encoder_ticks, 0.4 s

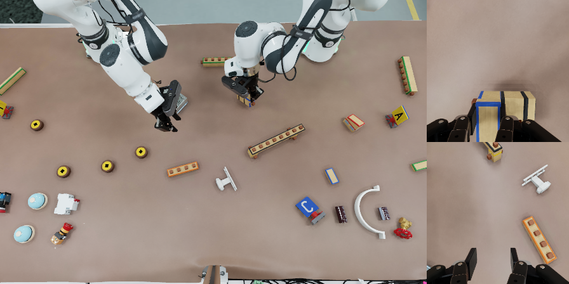R joints 24 9 15 -133 29 163 -68, 463 -125 165, 17 38 -91, 98 -17 11, 48. L joints -27 10 -27 -142 29 146 -34, 291 171 69, 11 13 -98, -68 -71 -17, 31. Camera 861 37 1038, -35 -2 -94, -1 100 -2
2326,2154,2224,540,2378,3898,1279,48,1742,2165,1737,433,2374,3705,1659,31

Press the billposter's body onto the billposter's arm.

2326,2154,2224,540,2378,3898,1278,47,1732,2187,1749,434,2402,3723,1635,0
